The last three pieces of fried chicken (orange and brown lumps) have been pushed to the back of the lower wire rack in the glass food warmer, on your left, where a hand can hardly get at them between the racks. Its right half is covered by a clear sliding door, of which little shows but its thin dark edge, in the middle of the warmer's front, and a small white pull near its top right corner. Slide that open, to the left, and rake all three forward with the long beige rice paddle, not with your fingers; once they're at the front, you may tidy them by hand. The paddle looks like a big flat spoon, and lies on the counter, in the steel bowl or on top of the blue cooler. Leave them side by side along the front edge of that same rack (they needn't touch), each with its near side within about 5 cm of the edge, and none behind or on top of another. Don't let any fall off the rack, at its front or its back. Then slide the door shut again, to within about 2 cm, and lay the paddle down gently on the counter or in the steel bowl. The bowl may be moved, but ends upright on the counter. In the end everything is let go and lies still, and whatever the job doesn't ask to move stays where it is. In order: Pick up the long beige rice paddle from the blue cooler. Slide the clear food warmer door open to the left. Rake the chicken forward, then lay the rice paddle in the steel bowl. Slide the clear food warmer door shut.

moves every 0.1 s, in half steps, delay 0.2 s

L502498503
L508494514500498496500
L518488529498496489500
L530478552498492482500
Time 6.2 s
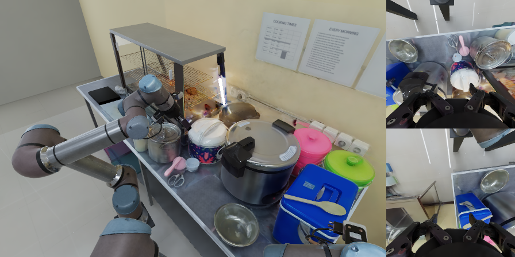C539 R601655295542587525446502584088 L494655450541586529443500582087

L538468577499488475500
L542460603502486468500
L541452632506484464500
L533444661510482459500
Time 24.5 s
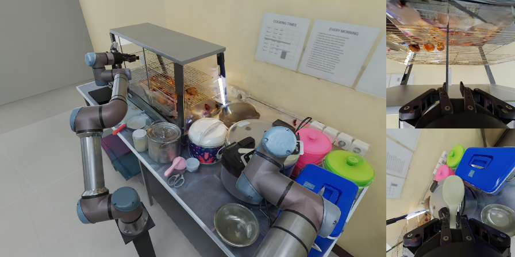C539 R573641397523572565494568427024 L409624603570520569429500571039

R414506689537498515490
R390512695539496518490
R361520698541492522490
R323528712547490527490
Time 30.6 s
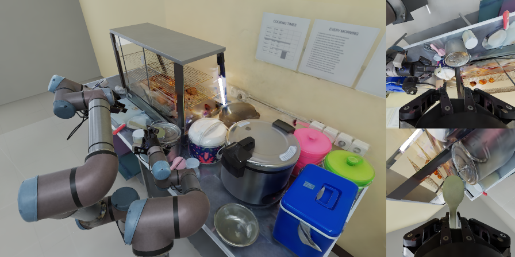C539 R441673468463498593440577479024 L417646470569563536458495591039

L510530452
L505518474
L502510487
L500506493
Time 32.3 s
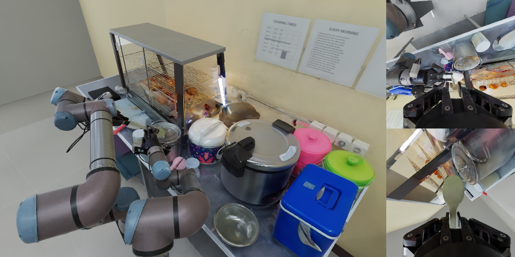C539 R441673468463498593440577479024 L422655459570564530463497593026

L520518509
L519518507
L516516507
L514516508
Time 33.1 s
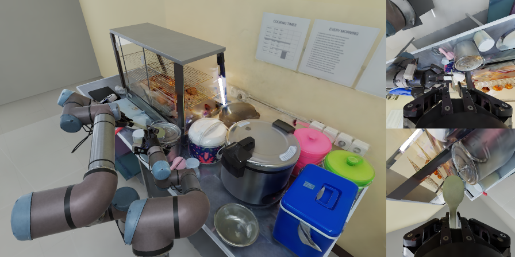C539 R441673468463498593440577479024 L426659461571565528465498594026

L509508504
L509508504497502499500
L507508503
L507506503
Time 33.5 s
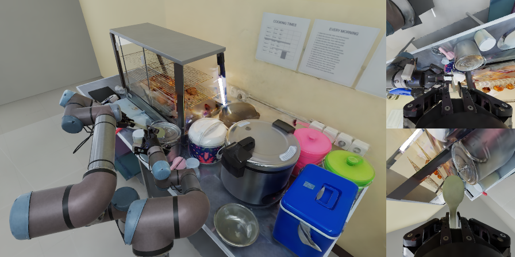C539 R441673468463498593440577479024 L427660461571564528465499594026

L507508503
L507506503
L507506503
L507506503
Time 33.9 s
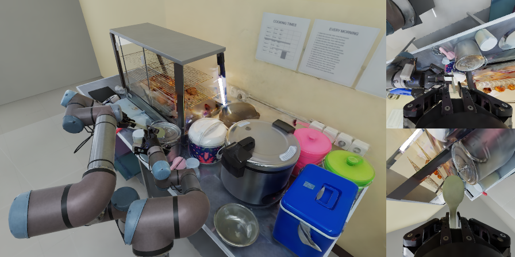C539 R441673468463498593440577479024 L428661461572564527466499594026

L507506503
L505506504
L504506502
L504504502500502500473
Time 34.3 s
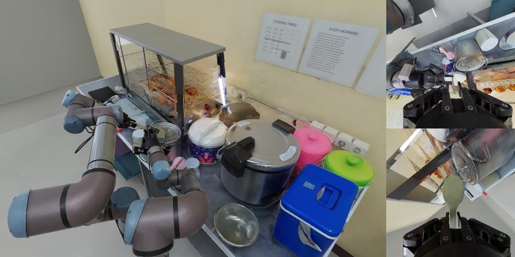C539 R441673468463498593440577479024 L429662462572564526466500594026

L503504501499502498473
L503502501499502498473
hold
L503502501500500500487
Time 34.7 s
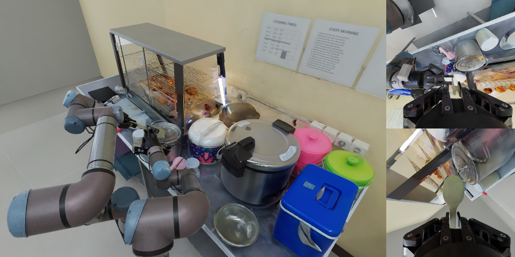C539 R441673468463498593440577479024 L429662462572564526466500594013

L503502501500500500492
R499500498500500500540 L503502501500500500492
R499500498500500500540 L500502500500500500492
R499500498500500500540
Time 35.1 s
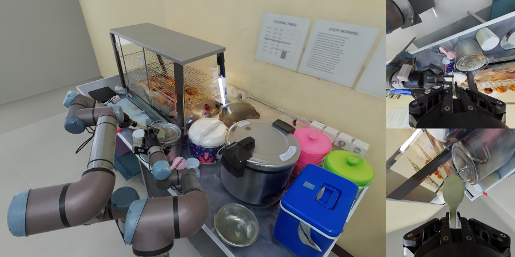C539 R441673468464498593440577479024 L429662462572564526466500594008

R498500497501500502540
R499500498500500500540
R500500500500500500540
R500502500500500500528
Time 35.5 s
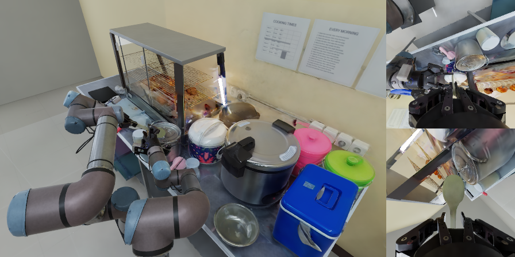C539 R441673468464497593440577479053 L429663462572564526467500594008

R500502500500500500524
R500502500500500500519
R500502500500500500506
hold
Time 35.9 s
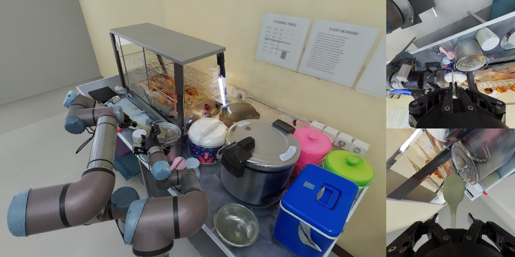C539 R441673468464497593440577479085 L429663462572564526466500594008

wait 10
R506492499
R521478492497502499500
R545454477493506500500
R574426459488512500500
R601402435483516499500
R627386408478520499500
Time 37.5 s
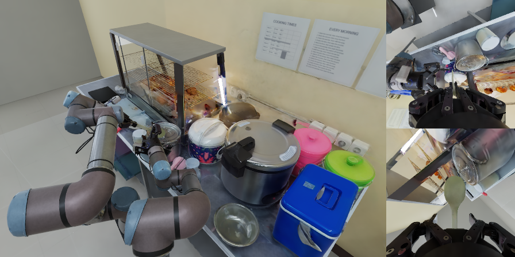C539 R444670467465499594440577478088 L429663462572564526466500594008

R647380377474524500500
R661382345471528499500
R626412369478522499500
R627426347477524500500
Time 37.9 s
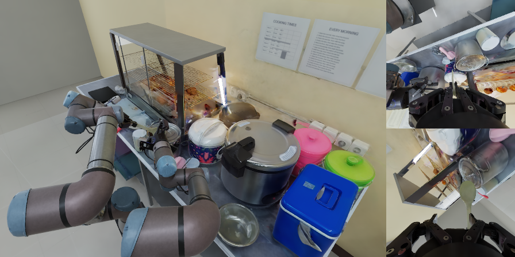C539 R459657455473508596438575476088 L429663462572564526466500594008

R625444322475524501500
R632460290471528502500
R604474326477522500500
R599494310475524501500
